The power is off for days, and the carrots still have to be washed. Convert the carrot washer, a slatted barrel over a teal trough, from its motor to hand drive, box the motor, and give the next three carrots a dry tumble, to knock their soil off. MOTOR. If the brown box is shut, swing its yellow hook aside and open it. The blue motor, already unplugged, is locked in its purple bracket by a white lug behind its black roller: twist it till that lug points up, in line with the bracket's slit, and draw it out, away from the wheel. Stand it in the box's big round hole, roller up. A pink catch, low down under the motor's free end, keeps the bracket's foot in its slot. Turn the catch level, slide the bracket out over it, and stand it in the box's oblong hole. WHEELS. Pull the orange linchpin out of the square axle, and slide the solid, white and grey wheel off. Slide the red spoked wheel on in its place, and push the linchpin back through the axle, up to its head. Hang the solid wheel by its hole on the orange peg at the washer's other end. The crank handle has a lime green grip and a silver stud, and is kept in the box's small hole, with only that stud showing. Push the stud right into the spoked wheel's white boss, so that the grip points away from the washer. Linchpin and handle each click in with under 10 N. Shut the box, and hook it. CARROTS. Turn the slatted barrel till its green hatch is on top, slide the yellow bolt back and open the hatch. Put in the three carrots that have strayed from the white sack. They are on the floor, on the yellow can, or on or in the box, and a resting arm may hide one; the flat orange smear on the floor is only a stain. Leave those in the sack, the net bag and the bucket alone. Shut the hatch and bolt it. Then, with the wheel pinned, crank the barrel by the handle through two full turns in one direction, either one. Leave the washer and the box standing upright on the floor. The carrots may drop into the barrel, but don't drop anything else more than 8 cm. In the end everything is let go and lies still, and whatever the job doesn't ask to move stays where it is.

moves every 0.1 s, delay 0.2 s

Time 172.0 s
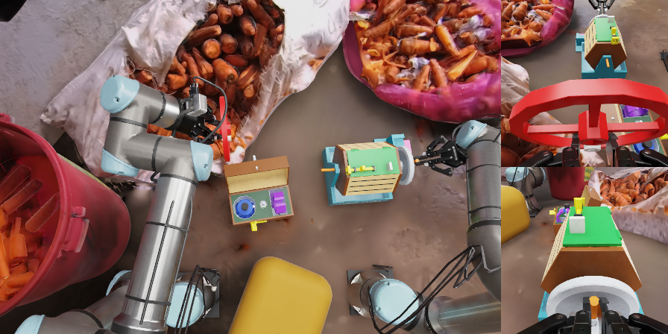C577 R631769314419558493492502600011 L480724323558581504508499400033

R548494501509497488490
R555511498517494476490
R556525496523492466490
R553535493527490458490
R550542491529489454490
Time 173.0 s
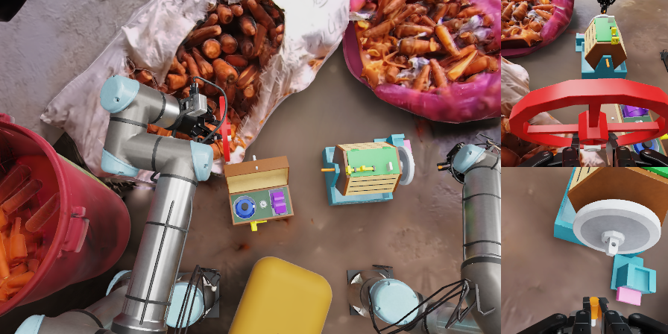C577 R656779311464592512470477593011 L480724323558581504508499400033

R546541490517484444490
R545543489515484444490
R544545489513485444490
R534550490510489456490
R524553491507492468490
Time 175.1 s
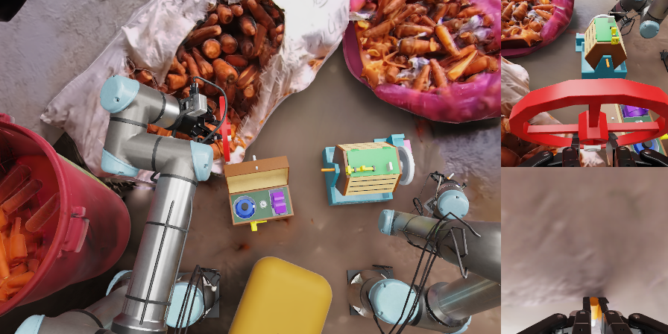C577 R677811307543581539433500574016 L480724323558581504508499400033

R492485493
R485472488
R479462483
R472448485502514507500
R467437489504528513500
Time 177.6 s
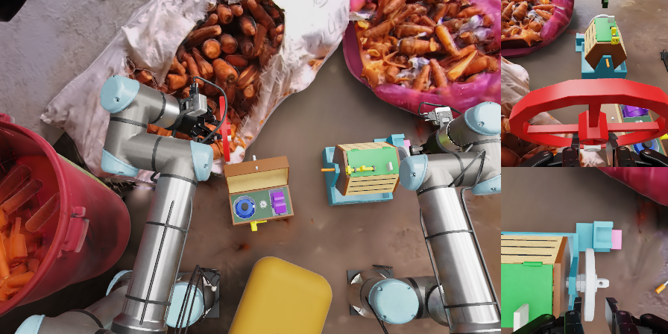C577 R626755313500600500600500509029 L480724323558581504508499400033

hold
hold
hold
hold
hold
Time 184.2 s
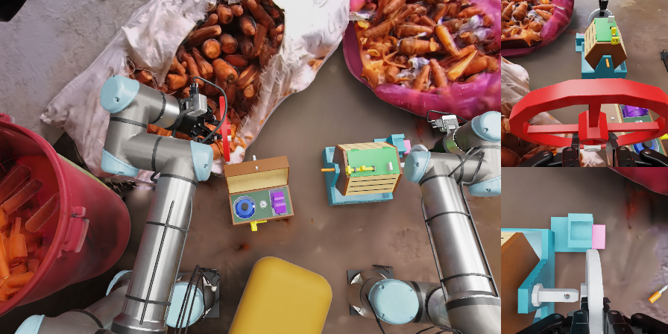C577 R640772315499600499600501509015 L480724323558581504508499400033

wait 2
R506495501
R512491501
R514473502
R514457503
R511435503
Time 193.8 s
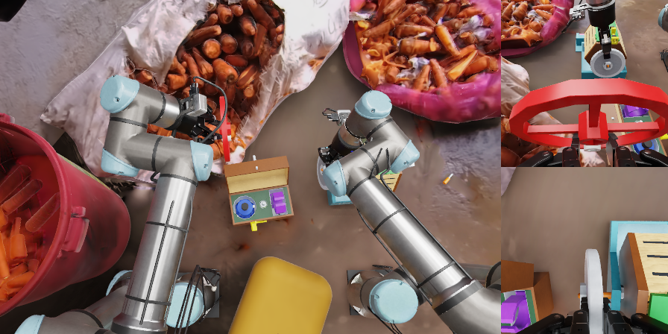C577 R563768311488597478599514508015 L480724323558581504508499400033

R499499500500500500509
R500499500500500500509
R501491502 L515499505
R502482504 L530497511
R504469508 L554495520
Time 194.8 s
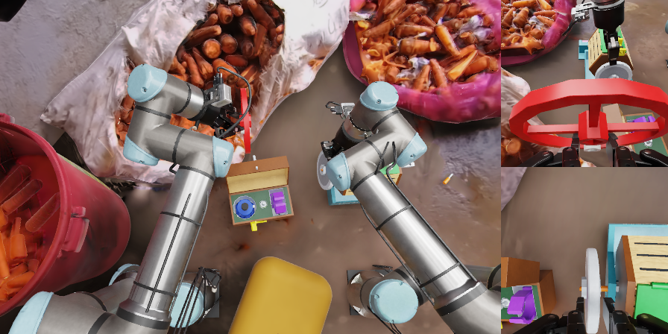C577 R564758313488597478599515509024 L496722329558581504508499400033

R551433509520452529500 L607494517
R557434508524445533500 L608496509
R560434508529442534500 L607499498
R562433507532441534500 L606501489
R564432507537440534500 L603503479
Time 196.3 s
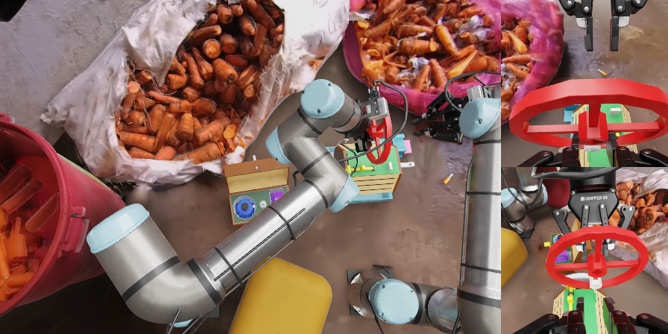C577 R604709319435575495496503600024 L581723320558582505508500400033

R502499501 L507501497
L504500499
L502500500
hold
hold
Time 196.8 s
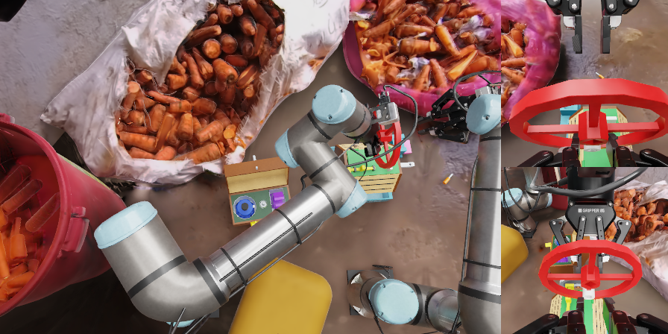C577 R605708320433574495492500600024 L585723318558581505508500400033

hold
hold
hold
hold
hold
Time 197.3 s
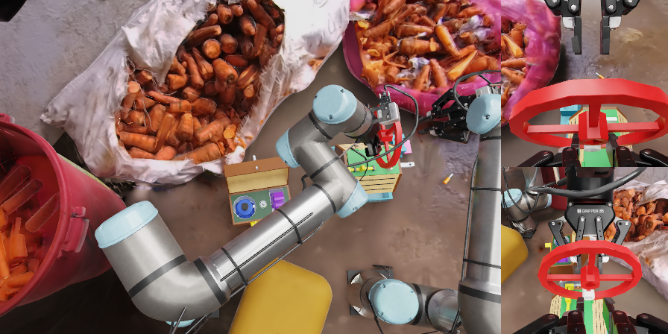C577 R605708320433574495493500600024 L586723318558581505508500400033

hold
hold
hold
hold
hold
hold
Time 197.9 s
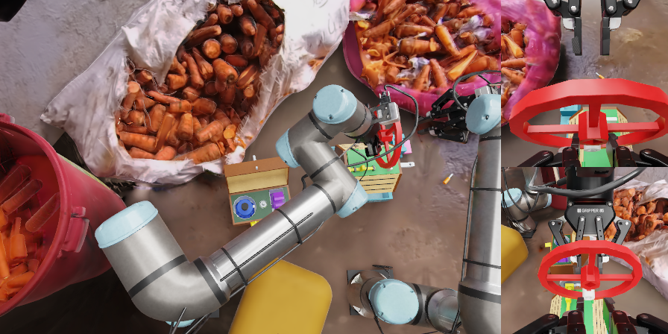C577 R605708320433574495493500600024 L586723318558581505508500400033

hold
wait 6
R492508499500499500524
R484517499500499500524
R471530498499499500524
R461541497499499500524
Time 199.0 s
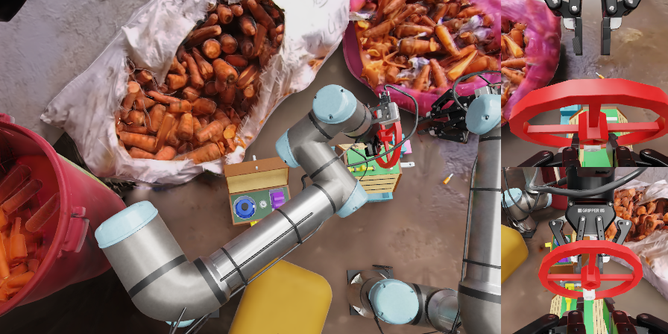C577 R605708320433574495492500600024 L586724318558581505508500400033

R462540497499499500509
R466536497
R474527497
R481520498
R488512498
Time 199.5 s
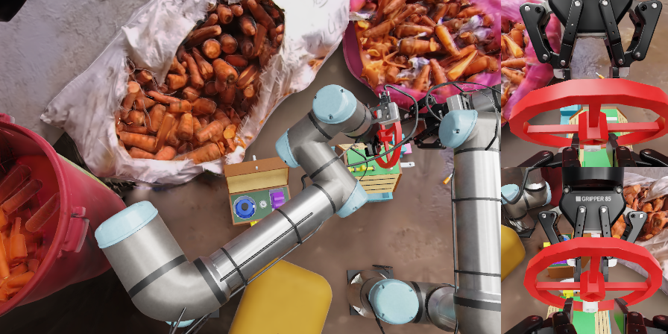C577 R595718319433574494491501600048 L586723318558581505508500400033

R493507499
R496504499
R498502500
hold
hold
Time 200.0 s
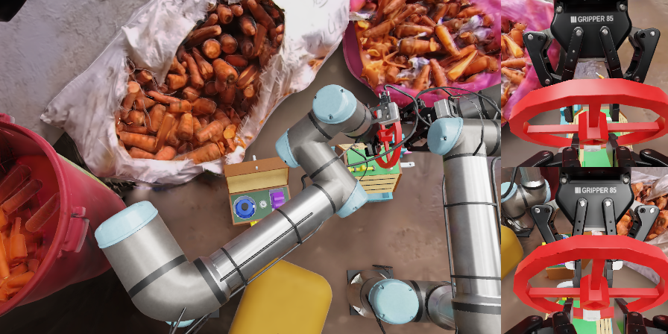C577 R592722319433574493491501600048 L586723318558581505508500400033

hold
hold
hold
R500500500500500500460
R500500500500500500460
R500500500500500500460
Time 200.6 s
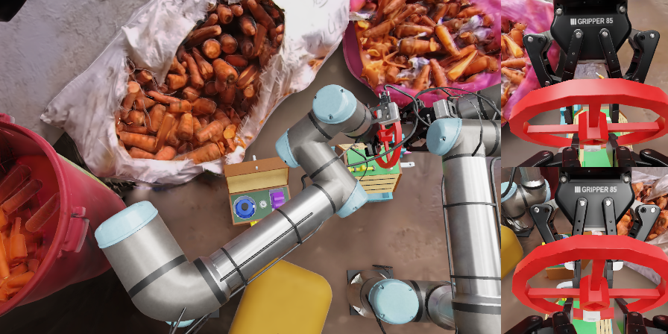C577 R591722319433574493491501600048 L586723318558581505508500400033

hold
R500500500500500500468
R500500500500500500468
R500500500500500500468
hold
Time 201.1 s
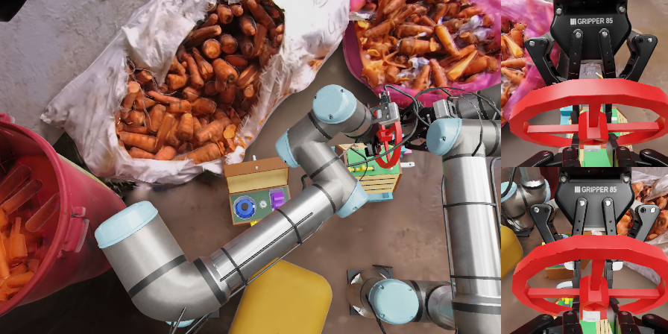C577 R591722319433574493491501600032 L586723318558581505508500400033

L500500500501500500516
L500500500501500500516
L500500500501500500516
L500500500501500500516
L495493499500500500514
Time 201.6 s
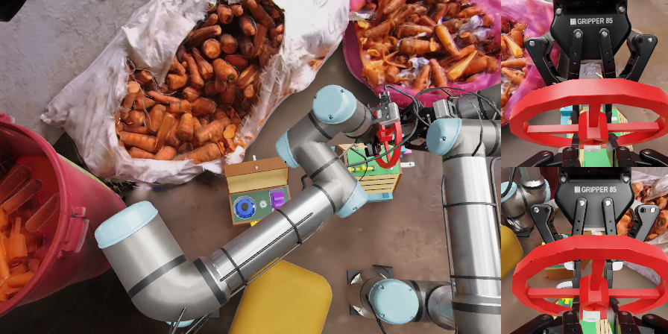C577 R591722319433574493491501600032 L586723318558581505508501400033

L490486498
R511500500 L481475497
R523500501 L474465497
R546499501496500501490 L458481489499500507500
R566499502493500501490 L445500481498499515500
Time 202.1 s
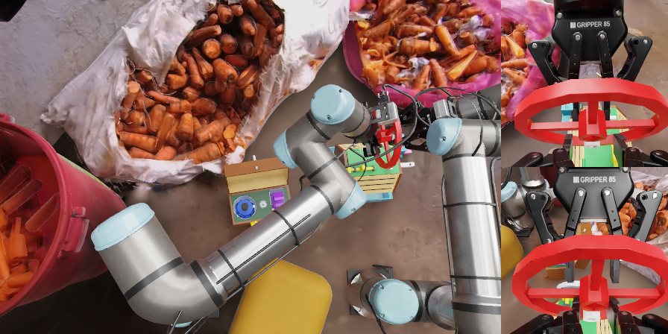C577 R592723319433574493491501600032 L583721318558581505508501400048

R585502498485500501490 L435528472497498523500
R598505495477501500490 L428550466496498529500
R599523492470501499490 L427564462495498532500
R596540490466500498490 L425572460495498534500
R586560489464500498490 L425575460495497535500
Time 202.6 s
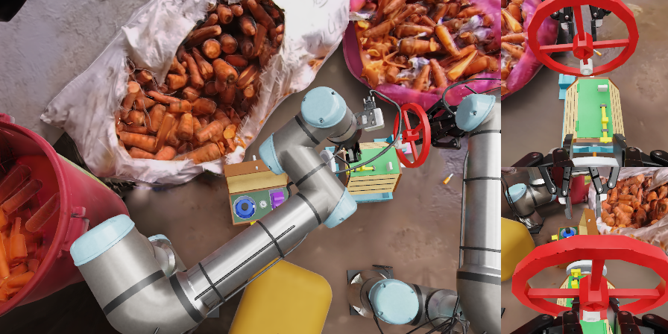C577 R612723319433572485492512599032 L567723312544590504509500400048

R577574490464499497490 L425575460495497535500
R567584490465499497490 L426575460496497535500
R561590491466499496490 L427574460496497535500
R551591492469499496490 L428573461496498534500
R543590493473499496490 L428572461496498534500
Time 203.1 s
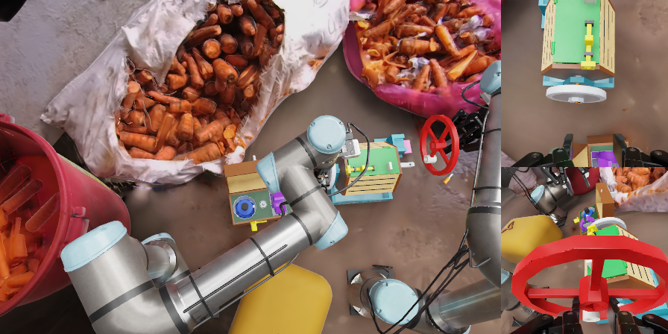C577 R637741316435564460492547588032 L545745300509600500512499401048

R528584495479499497490 L433567464497498532500
R517579496485499498490 L438562466497498529500
R506569497491500498490 L449551472498498525500
R498561497494500499490 L458542477498498520500
R495549498497500499490 L471528485499499514500
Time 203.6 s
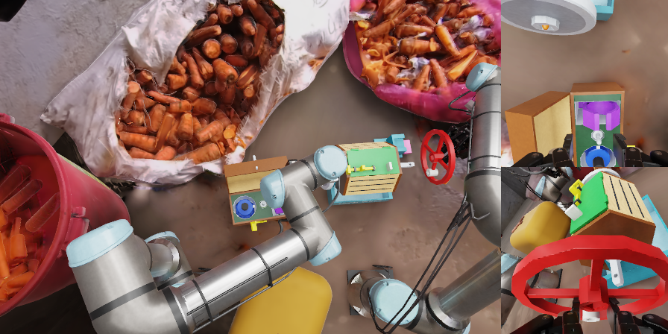C577 R648767315437554444494568573032 L525766289476597497514500401048

R494539498 L482518490499499509500
R495526499 L490510494499499505500
R497517499 L495505497
R498509500 L497503498
R499505500 L498502499
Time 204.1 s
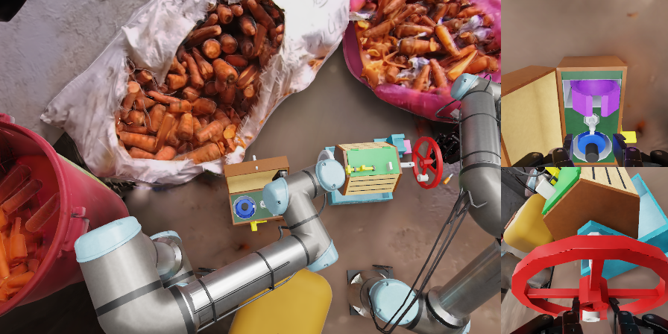C577 R647781314438552442494571570032 L517774284462593495515501401048

R500503500
R500502500
hold
hold
hold
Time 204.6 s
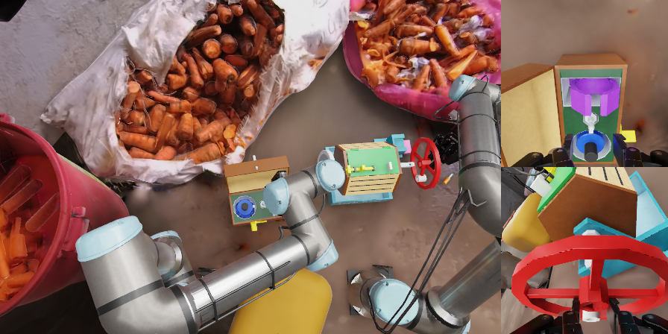C577 R647782314438552442494571570032 L516775284461592495516501401048

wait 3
R496499499
R492499499
R490499499
R489498499500501501490
R490498499
R491498499
R490498499
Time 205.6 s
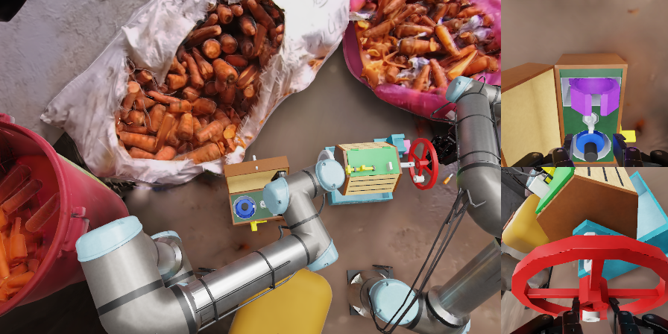C577 R645783314437552442494571570032 L516775284461592494516501401048

R489498500
R488498500
R487499500
R487499499
R486499499
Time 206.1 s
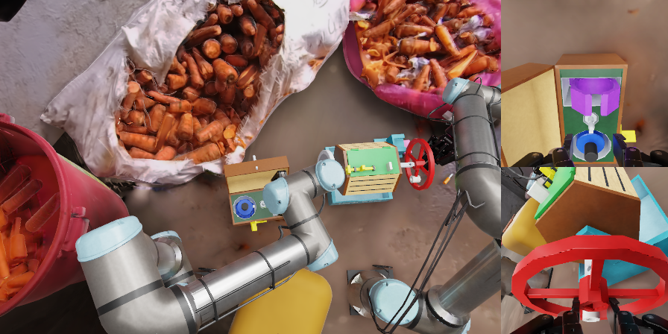C577 R642783313437551442494572570032 L516775284461592494516501401048

R486499499
R486499499
R488499499
R489499500
R493499500
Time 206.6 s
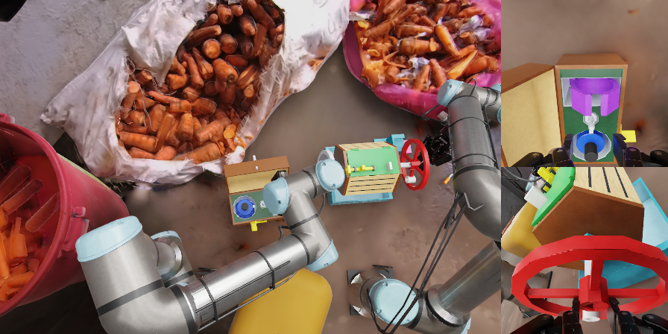C577 R638783313437551442494572570032 L516775284461592494516501401048

R495499500
R497499500
hold
hold
hold
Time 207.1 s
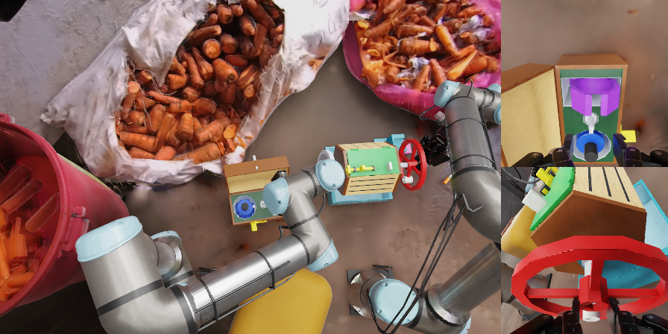C577 R636783313437551442494572570032 L516775284461592494516501401048

hold
R500499500500500499514
R500499500500500499511
R499499500500499499511
R497499500500499499511
R494499500500499499508
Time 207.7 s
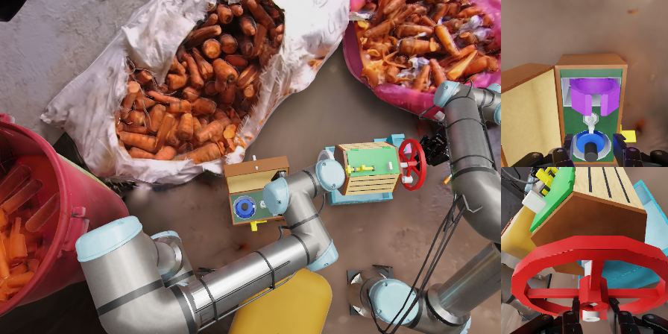C577 R635782313437552442495571570034 L516775284461592494516501401048

R491500499
R488500499
R487501499
R486501499
R486501499
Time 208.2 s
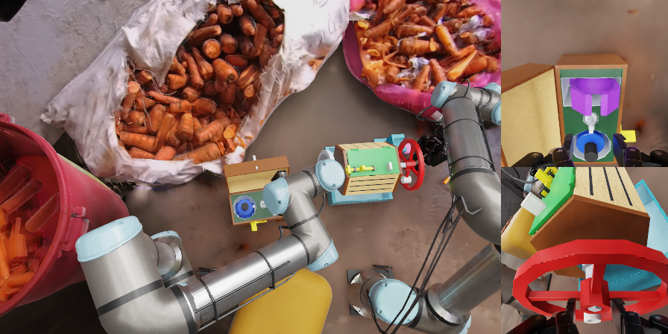C577 R633782313438553442495571570043 L516775284461592494516501401048

R487501499
R489500499
R492500500
R495500500
R497500500
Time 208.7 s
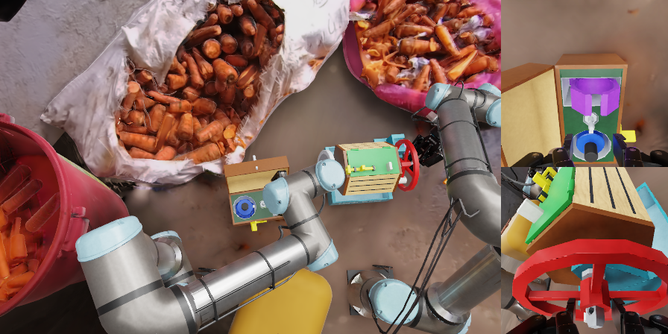C577 R629782312438553442495571570043 L516775284461592494516501401048

hold
hold
hold
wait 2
R506496505 L496509499500500500482
R511492510 L492518498500500500482
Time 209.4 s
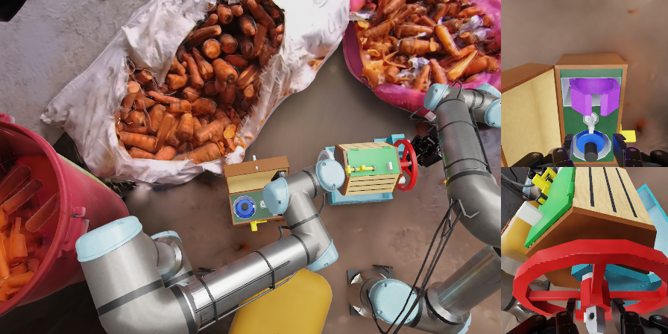C577 R628782312438552442495571570043 L516775284461592494516501401048

R520484519 L486533497500500500482
R528479525 L480545497
R536482523508495496500 L480544497500500500494
R543487519516491492500 L482539498
R544499507527485486500 L486529498
